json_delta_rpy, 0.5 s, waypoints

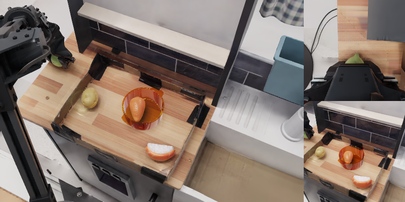R 303 245 155, 17 1 -98, 3 -100 0, 32. Camera 2 -149 751, 44 23 -87, 46 -89 0

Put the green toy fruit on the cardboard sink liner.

{"arm": {"position": {"x": -13.5, "y": -14.2, "z": 67.3}, "rotation": {"roll": 0.4, "pitch": 0.3, "yaw": 0.4}, "grip": 0.00}}
